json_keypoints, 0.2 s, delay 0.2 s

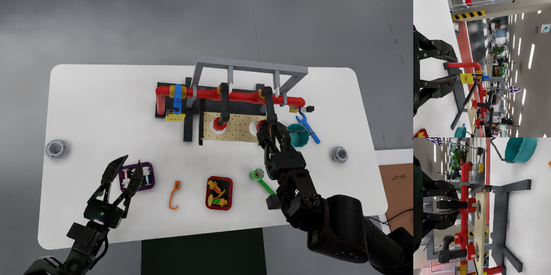R 504 -103 216, 91 1 -41, -1 100 0, 18. L 420 268 180, 90 -43 -11, -44 -90 -1, 30. Camera 306 191 850, 24 -17 -95, -7 -98 16
{"right": {"points": [394.3, -104.0, 265.0, 504.3, -121.7, 216.3, 503.8, -83.7, 216.2]}, "left": {"points": [312.5, 319.9, 193.3, 409.1, 245.5, 180.1, 430.8, 290.6, 180.5]}}

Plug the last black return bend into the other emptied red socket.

{"right": {"points": [394.1, -78.0, 264.7, 502.1, -100.4, 216.2, 504.3, -80.6, 216.1]}, "left": {"points": [312.5, 320.0, 193.0, 409.0, 245.4, 179.9, 431.1, 291.1, 180.2]}}
